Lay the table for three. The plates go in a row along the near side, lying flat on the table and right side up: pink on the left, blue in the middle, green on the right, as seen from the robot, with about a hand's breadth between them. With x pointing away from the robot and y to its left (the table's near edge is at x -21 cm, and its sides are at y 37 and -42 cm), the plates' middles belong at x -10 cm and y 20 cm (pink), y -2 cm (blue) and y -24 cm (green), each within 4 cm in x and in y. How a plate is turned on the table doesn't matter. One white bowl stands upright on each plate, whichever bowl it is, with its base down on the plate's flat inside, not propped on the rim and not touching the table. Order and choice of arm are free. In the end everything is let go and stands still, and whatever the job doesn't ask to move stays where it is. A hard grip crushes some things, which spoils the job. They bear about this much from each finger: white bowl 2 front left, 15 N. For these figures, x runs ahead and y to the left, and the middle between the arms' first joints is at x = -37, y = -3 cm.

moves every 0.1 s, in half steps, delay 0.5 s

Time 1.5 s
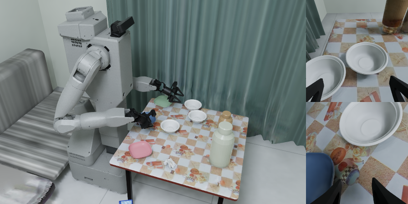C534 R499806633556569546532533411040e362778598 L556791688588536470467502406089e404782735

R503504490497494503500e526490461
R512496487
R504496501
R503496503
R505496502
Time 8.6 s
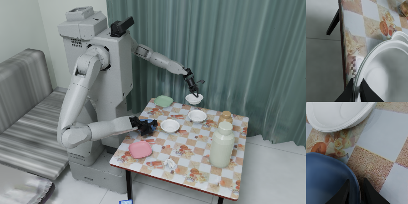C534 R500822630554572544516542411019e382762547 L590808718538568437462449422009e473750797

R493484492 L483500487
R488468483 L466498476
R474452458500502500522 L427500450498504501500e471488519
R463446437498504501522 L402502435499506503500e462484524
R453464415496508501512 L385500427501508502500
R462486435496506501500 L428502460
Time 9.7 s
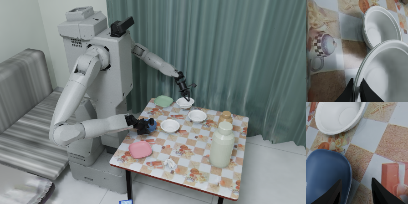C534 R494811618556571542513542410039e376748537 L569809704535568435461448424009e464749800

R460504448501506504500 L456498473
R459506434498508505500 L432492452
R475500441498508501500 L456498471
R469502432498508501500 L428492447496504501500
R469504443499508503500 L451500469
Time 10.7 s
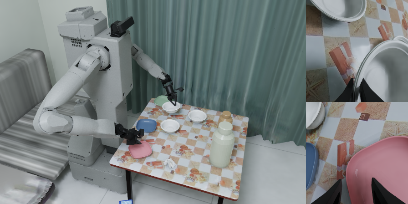C534 R480810591562571535501543410039e369715522 L542807686533569435458449425009e453750801

R475502447499506503500 L450498467
R465504432497508503500 L430496453496504501500
R477500449498508501500 L460496472
R475502454497506503500 L434498453497504499500
R481498458 L413502435
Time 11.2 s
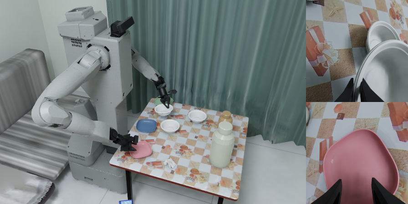C534 R474810576564571529494543410039e373698516 L529806676532569434456449426009e447754798

R490496472 L400516429498504501500e442538457
R492500484 L411522434495504504500
R499498496 L459540468
L490554489
L508548506
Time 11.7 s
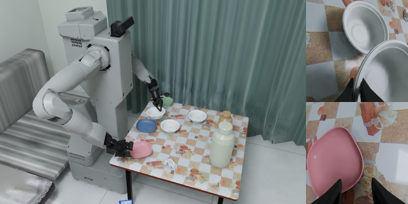C534 R468810564565572525488543410039e377685514 L513806667530569434454450427009e440758795

L507530502
L503510497
L504506499
L506504500501500497510
L504500499501500497510
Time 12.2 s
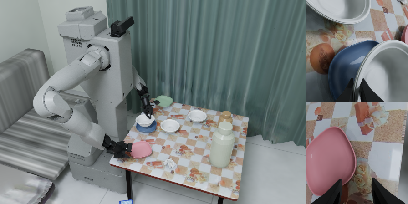C534 R467810561565572525488542410039e379682513 L497815656527568432454447429009e431764788

L504498499499500498506
hold
hold
hold
L500484513
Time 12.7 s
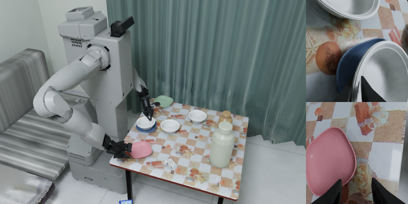C534 R467810561565572525488542410039e379682513 L498818656527568432453448429014e431764787

L499468526
L500454553502500499524
L498456577503500501524e494430566
L511474607504500501513e500404583
L515490626504500501500
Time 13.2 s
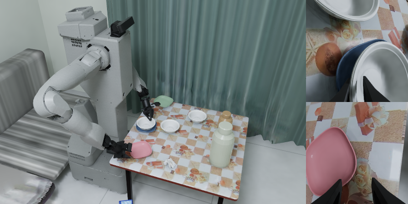C534 R467810561565572525488542410039e379682513 L498818656528568432453448429017e431763788

L523506641509500501500e527366594
L530508649509500501500e530356589
L535512657509500501500e519356578
L540514672509498501500e408430522
L548516687508498499500e326496465
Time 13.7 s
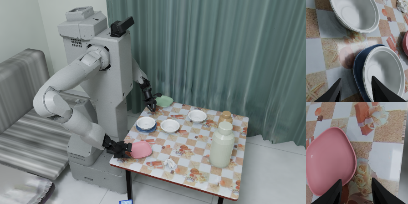C534 R467810561565572525488542410039e379682513 L503807672531567432453448428040e432750800

L552520704509494501500e299536430
L550526722508492504500e306550414
L555528744510490503500e340542421
L562526756511488502500e377534436
L553526755510486505500e413524453
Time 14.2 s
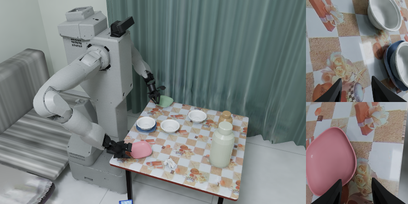C534 R467810561565572525488542410039e379682513 L511806695532568434451453427040e432732812

L534524709508486506500e442520461
L516522634506488506500
L495512534498498505500
Le497508492
Le497510492
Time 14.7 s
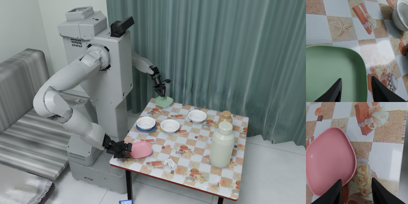C534 R467810561565572525488542410039e379682513 L523807725534569436449456426040e412737804

hold
hold
hold
hold
hold
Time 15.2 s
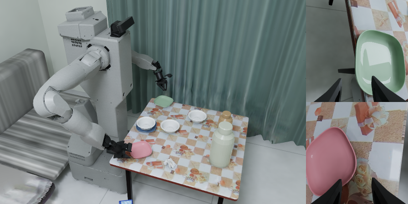C534 R467810561565572525488542410039e379682513 L527811748535572440454457422040e405740800

R510510505 L506512492500502500500
R520520508 L513522483
R531534516 L527536463500506500500e533548480
R524532513 L525524474e524544477
R529534515 L537526466499504498500
R525526510 L526516478
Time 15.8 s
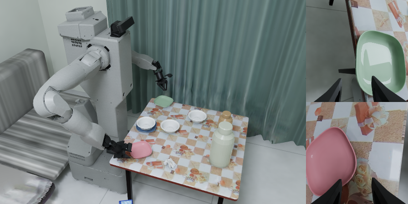C534 R467810561565572525487542410039e378684514 L527811748536572440454457422040e405741799

R532526508 L515526478
R529530511 L520524478
R525526506499502498482 L518526479501500497482
R524516506501502497482 L517514481499502498482
R512508504500500500469 L513504495499500498469
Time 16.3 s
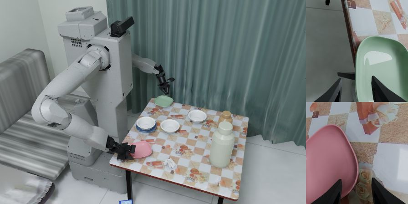C534 R472817564564573525487542410039e373697516 L531818741533572439452457424040e411748796

R508504497499500498479 L508502499499500498479e502508493
R503500497499500498492 L504500501501500497493
R501502496
R501502496
R503502497
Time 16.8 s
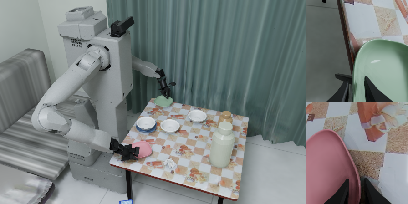C534 R477823567565572525487543411014e369710520 L533824736532572438452456424014e414753794

R501490497 L501490502
R501480497 L501480502
R501462496 L500464500
R503448501 L495452498
R501454502 L494456494
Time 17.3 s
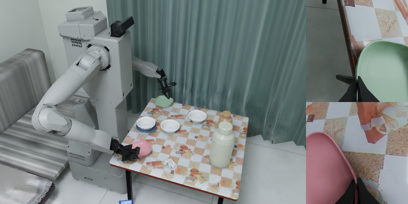C534 R478823567565572525487543411004e369710520 L534823736532572438451457424003e415753793

R499464503 L494468494
R496484501 L494486496
R497494503 L492496496
R499498504 L495498498
R499498504 L495498498
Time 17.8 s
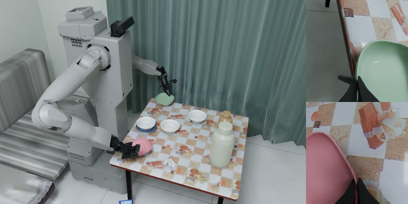C534 R478816566565572524487542410004e371703518 L536816737534572440451459423002e414752794

R499498504 L495498498
R499498504 L497498497
R499500504 L497498497
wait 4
L493492481498502501498
L489486464498506501498
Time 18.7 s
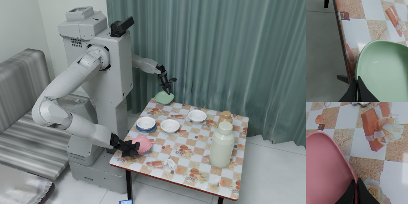C534 R478813565565572524487542410004e373698516 L535813736533572439451459424002e413751794

L478474427500512500498
L471468400500514500498
L466464381499518498498
L471464377499518496498e531508504
L470472379499518496498e543508508
L467474378499520498498
